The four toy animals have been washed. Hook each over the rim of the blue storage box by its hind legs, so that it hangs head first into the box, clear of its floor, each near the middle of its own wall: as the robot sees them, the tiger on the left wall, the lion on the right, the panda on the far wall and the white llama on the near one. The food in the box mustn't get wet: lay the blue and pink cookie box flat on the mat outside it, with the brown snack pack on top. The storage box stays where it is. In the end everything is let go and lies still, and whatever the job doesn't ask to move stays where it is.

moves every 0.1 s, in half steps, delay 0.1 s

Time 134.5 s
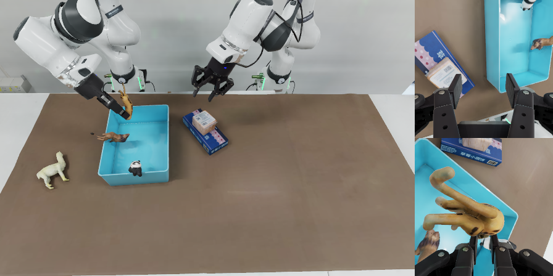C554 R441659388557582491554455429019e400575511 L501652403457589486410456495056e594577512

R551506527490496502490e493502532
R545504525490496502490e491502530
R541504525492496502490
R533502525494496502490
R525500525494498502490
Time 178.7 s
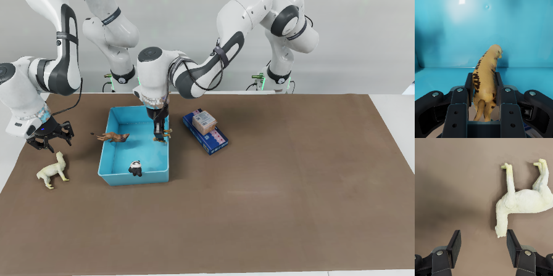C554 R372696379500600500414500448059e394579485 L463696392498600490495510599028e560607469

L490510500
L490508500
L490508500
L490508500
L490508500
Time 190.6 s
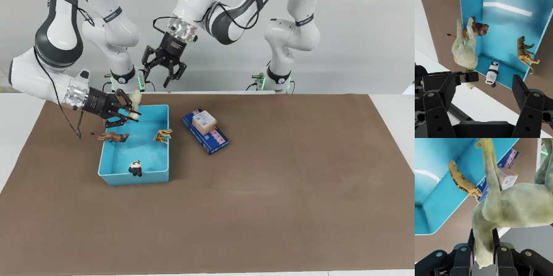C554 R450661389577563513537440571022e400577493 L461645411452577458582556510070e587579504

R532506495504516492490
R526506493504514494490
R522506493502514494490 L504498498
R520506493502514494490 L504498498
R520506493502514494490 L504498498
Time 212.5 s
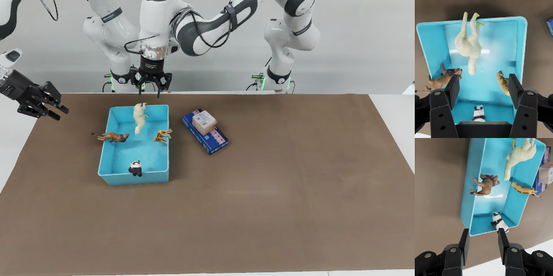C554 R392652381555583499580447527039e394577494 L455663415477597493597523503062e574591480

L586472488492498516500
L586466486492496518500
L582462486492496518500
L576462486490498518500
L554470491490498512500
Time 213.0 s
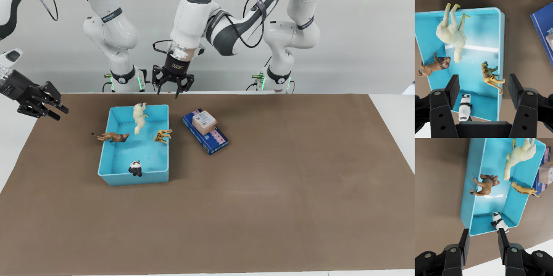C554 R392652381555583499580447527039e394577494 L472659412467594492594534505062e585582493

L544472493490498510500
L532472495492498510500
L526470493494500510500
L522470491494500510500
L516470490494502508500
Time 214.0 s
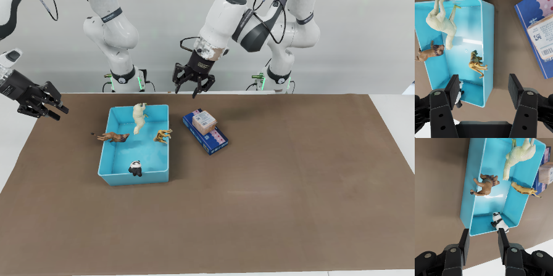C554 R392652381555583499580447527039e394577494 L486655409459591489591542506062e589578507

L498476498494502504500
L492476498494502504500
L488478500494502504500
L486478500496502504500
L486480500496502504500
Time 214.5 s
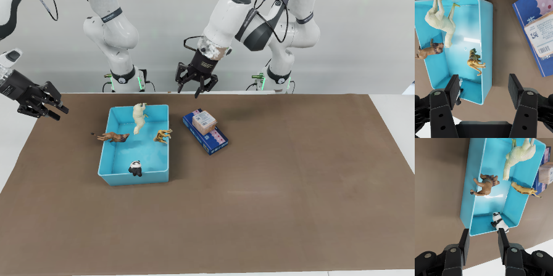C554 R392652381555583499580447527039e394577494 L489655409458590488590543507062e590578509

L486480500496502504500
L486482500
L488486500
L488490502
L490494502
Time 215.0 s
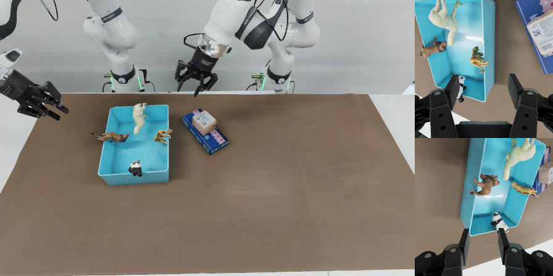C554 R392652381555583499580447527039e394577494 L488653409457589486590544505062e590578510

L490496500
L492498500
L494500498
L496502498
L496502498
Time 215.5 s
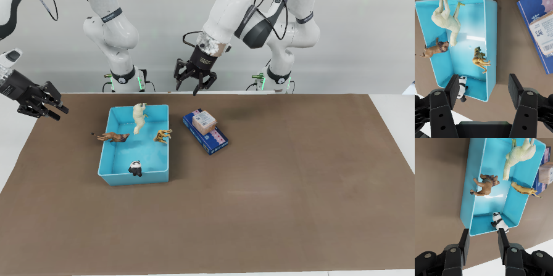C554 R392652381555583499580447527039e394577494 L487652409457589486590544505062e590578510

L496502498
L496502498
L496504498
L498504498
hold
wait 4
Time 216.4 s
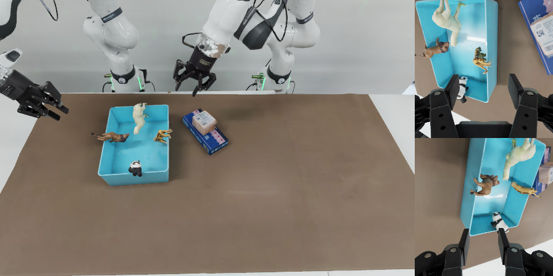C554 R392652381555583499580447527039e394577494 L487652409456589486589545505062e590578509

hold
hold
hold
hold
hold
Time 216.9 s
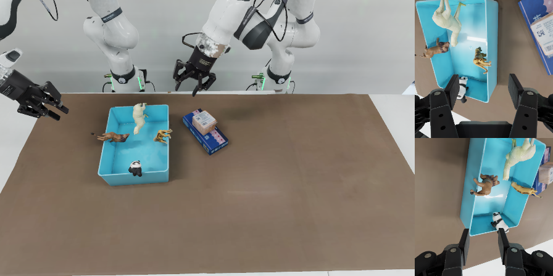C554 R392652381555583499580447527039e394577494 L487652409456589487589545505062e590578509

hold
hold
hold
hold
hold
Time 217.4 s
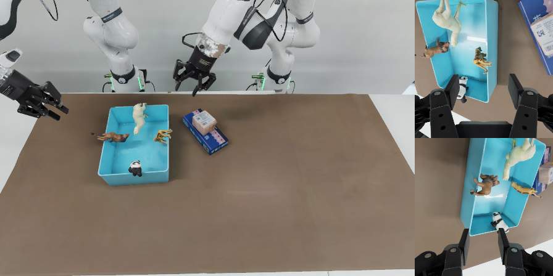C554 R392652381555583499580447527039e394577494 L487652409456589487589545505062e590578509

done
